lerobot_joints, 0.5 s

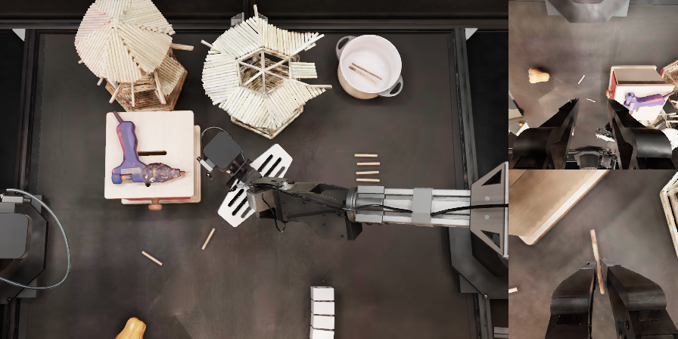R joints -7 23 12 -30 34 55, 121 21 40, 31 36 -88, 76 -65 0, 2. L joints 0 -48 36 4 89 0, 12 316 246, 1 -26 -97, 100 2 1, 32. Camera -2 -3 871, 16 -1 -99, -1 -100 1
{"right_j1.pos": -7.0, "right_j2.pos": 23.0, "right_j3.pos": 12.1, "right_j4.pos": -30.0, "right_j5.pos": 33.6, "right_j6.pos": 55.1, "right_grip.pos": 4, "left_j1.pos": -0.4, "left_j2.pos": -48.1, "left_j3.pos": 35.8, "left_j4.pos": 3.6, "left_j5.pos": 89.1, "left_j6.pos": -0.4, "left_grip.pos": 54}

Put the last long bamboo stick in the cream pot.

{"right_j1.pos": -7.0, "right_j2.pos": 22.4, "right_j3.pos": 11.8, "right_j4.pos": -29.8, "right_j5.pos": 33.7, "right_j6.pos": 54.7, "right_grip.pos": 0, "left_j1.pos": -0.4, "left_j2.pos": -48.1, "left_j3.pos": 35.8, "left_j4.pos": 3.6, "left_j5.pos": 89.1, "left_j6.pos": -0.4, "left_grip.pos": 55}
